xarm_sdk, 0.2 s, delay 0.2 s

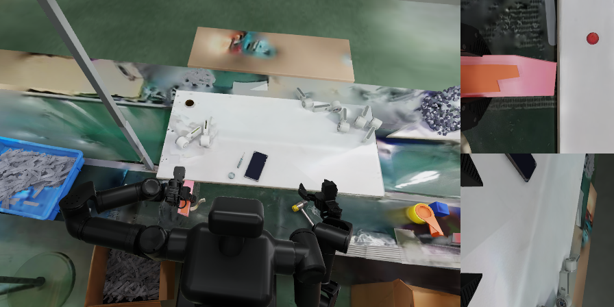R 382 -353 123, 81 18 -56, 25 -97 5, 108. L 269 240 12, 12 -1 -99, 0 -100 1, 48. Camera -113 2 1251, 47 3 -88, 9 -100 1
right.set_servo_cartesian([382.5, -352.9, 122.9, 175.2, -55.7, 18.3])
right.set_gripper_position(850)
left.set_servo_cartesian([269.0, 240.3, 11.9, 179.6, -6.7, 0.2])
left.set_gripper_position(380)

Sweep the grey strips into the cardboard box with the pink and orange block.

left.set_servo_cartesian([273.0, 267.4, 10.8, 179.8, -6.6, 0.2])
left.set_gripper_position(280)
